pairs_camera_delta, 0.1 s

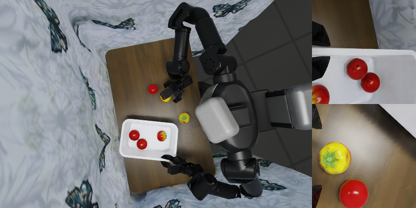R 85 -63 1332, -26 21 94, -54 -84 4, 89. L 39 343 1260, -67 -4 75, 11 -99 5, 15. Camera 1444, 0 -5 -100

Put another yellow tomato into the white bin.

R: position x=+2 y=-3 z=+18 rotation rx=+0.1 ry=+0.6 rz=+0.2 | L: rotation rx=+0.0 ry=+0.0 rz=+0.0 grip=-6
